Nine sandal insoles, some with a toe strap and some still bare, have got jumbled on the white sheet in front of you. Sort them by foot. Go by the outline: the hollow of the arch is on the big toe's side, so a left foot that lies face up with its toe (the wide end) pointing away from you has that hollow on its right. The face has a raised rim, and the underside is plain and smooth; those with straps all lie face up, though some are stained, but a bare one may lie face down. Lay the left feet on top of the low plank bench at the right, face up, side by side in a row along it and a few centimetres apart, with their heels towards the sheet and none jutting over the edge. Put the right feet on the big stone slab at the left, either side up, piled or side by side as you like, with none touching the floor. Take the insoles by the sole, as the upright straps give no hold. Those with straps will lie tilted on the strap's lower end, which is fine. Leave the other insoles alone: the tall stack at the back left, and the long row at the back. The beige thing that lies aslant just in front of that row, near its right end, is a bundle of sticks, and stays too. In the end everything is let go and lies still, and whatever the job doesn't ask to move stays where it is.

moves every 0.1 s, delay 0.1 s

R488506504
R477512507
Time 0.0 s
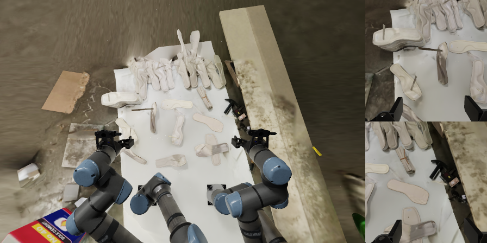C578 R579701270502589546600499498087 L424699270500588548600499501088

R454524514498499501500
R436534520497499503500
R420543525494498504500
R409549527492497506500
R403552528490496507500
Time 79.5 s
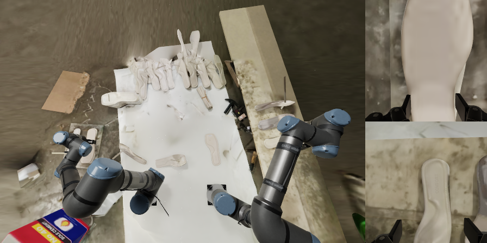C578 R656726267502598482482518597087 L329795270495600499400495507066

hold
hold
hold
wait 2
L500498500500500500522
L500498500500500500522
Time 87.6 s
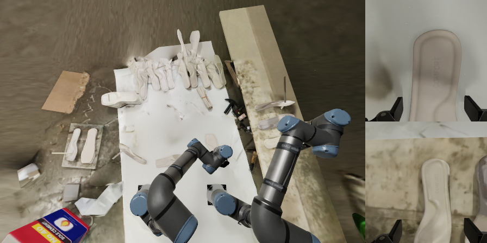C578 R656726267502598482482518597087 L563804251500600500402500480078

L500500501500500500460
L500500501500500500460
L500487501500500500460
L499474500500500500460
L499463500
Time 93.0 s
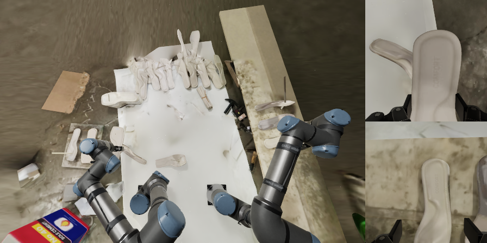C578 R656726267502598482482518597087 L382762257500600499400500505064

L376522496500504500490
L376526496500504500490
L380536496500503500490
L384545496
L402555497500502501490
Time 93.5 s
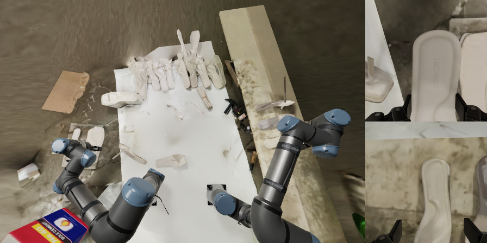C578 R656726267502598482482518597087 L349769257500600499400501509064

L418562497
L443559498
L462555498
L478544498
L488535499
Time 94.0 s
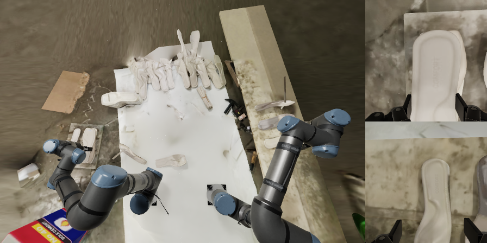C578 R656726267502598482482518597087 L329788258500600499400500510064

L494523499
L497514499
L498507499
L499503499
L499501499
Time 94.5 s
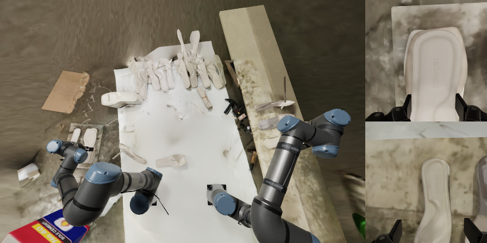C578 R656726267502598482482518597087 L328792258500600499400500510064

hold
hold
hold
R485502496 L500499500500500500524
R470504493 L500499500500500500524
R442508487 L500499500501500500524
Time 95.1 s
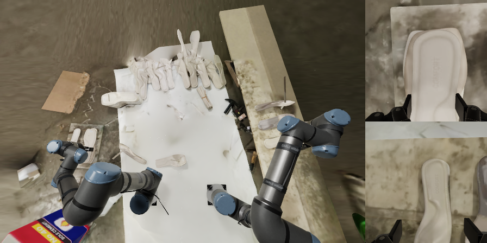C578 R654727267502598482482519597087 L328793257500600499400500510064

R420511483 L500499500501500500524
R401514479 L500485500501500500524
R390516476502500500500 L501472500500500500508
R384517475503500501500 L501446496
R382518473504500501500 L500424492500498500500
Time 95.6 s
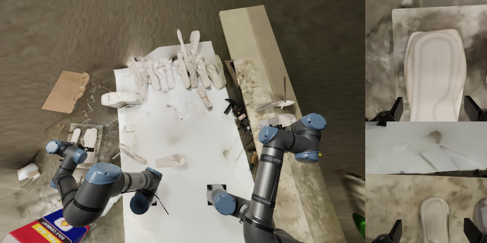C578 R627730262502598482482518597087 L328789257500600500400500510087

R380518473505500501500 L500408482500494500500
R380519473505500501500 L500398473500490500500
R379519472505500501500 L501395461500486500500
R380519472505500501500 L502395451500483500500
R380519472506500501500 L503398441500481500500
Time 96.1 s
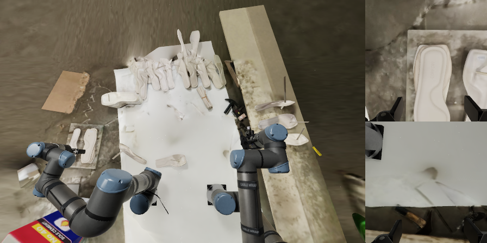C578 R587736256502599488482512598087 L328758248500600499400500499087

R380518472506500501500 L503402433500480500500
R379518472506500501500 L503407426500479500500
R379518472506500501500 L504412421500479500500
R379518472505500501500 L504417416500479501500
R379518471505500501500 L504421412500479501500
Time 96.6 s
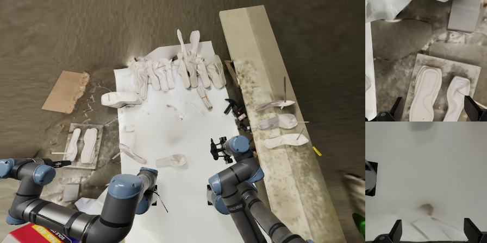C578 R554741250501600493482507598087 L327733228501600499402500480087

R379518471505500502500 L504423410500479501500
R379518471505500502500 L504425408500479500500
R379521471504500501500 L504426407500479500500
R379524471 L504426407500479500500
R381531471 L504427407500479500500
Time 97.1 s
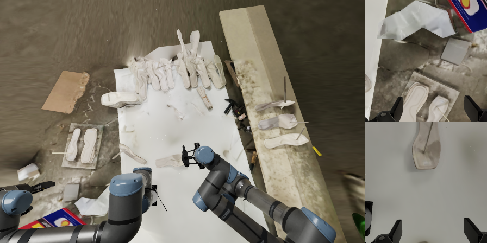C578 R514747243500600498482502598087 L327708198500600499410500457087

R383537472 L504427408500480500500
R389549474 L504434416500483500500
R395561475 L504441424500486500500
R413570479 L503452439500491500500
R430575483 L503461450500494500500
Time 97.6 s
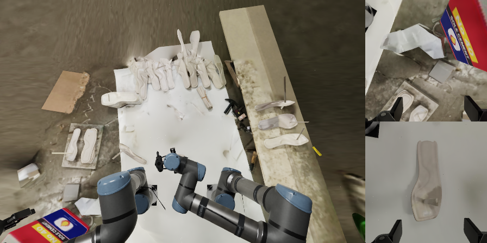C578 R484760237500600499482501598087 L327690176500600499418500443087

R453569488 L502471463500497500500
R470562491 L501478472
R483549495 L501486482
R491538497 L500491489
R495525498 L500495494
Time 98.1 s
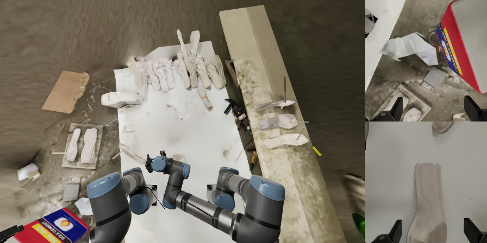C578 R472779235500600499482501598087 L327683166500600499419500441087

R498516499 L500498497
R499509499
R499505499
R499502499
hold
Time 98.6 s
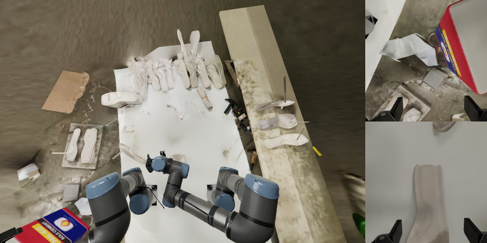C578 R472782235500600499482501598087 L327682165501600499419500441087

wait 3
R500512500
R500524499500501500500
R501538499
R501548499500502500500
R501547499
R501544500
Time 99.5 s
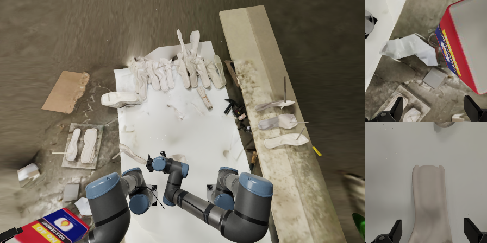C578 R471793234500600499483501599087 L327683165501600499419500441087

R501536500
R501529500
R501519500
R500512500
R500507500
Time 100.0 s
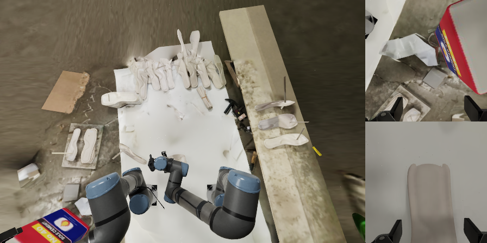C578 R471801234500600499484501599087 L327682165501600499419500441087

R500503500
hold
hold
hold
R501500500500500500460
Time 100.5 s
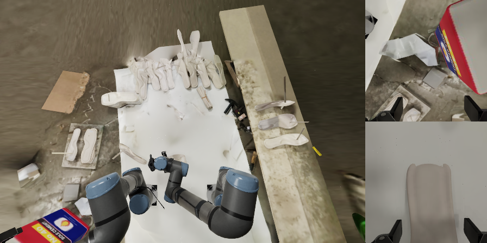C578 R471802234500600499484501599087 L327682165501600499419500441087

R501500500500500500460
R501500500500500500460
hold
R501500501500500500460
R501500500500500500460
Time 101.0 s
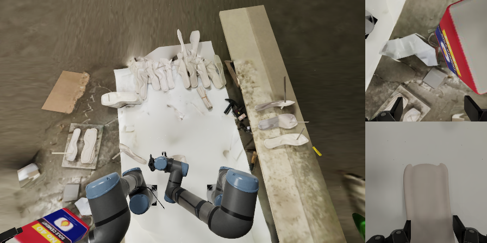C578 R472802234500600499484501599058 L327682165501600499419500441087

R501487501500500500460
R501474501500500500460
R501463501500500500460
R500455501
R500458501
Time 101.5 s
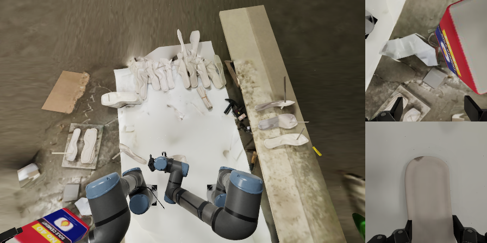C578 R472796234501600499484501599058 L327682165501600499419500441087

R500463501
R499474501
R499483501
R499491501
R499495501
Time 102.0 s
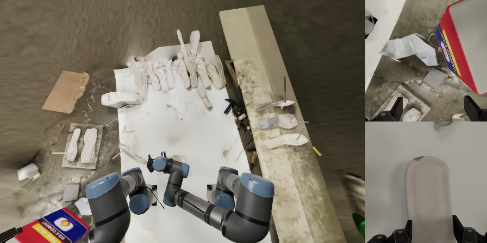C578 R472788234500600499484501599058 L327682165501600499419500441087

R500497501
R500498501
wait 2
R503484502
R507470503
R526451509
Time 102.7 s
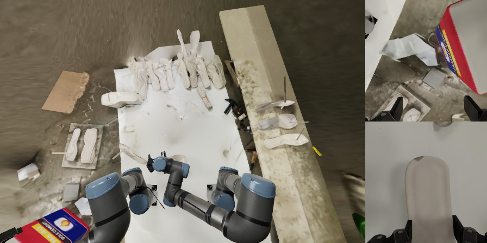C578 R472785235500600499484501599058 L327682165501600499419500441087

R544437515
R567434523
R584436528
R597444532
R605451534
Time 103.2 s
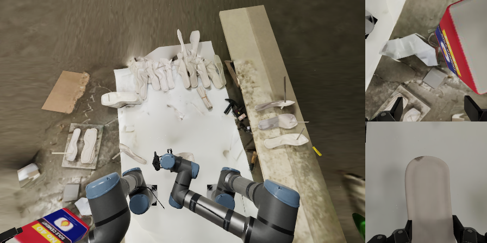C578 R489767240500600499484501599058 L327682165501600499419500441087

R610459535500500501490
R613464535
R615467533
R617469530
R618470526500499501490
